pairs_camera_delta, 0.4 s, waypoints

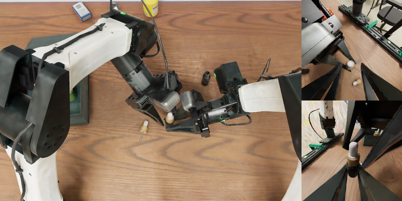R 49 58 661, -94 28 18, -17 -88 45, 22. L 37 35 625, 56 75 37, -67 66 -33, 43. Camera 711, -5 -44 -90

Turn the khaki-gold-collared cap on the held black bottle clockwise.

R: position x=+1 y=+1 z=+2 rotation rx=-0.3 ry=+1.0 rz=-0.1 grip=-13 | L: position x=-14 y=-33 z=-27 rotation rx=+0.4 ry=+2.4 rz=-1.0 grip=+2
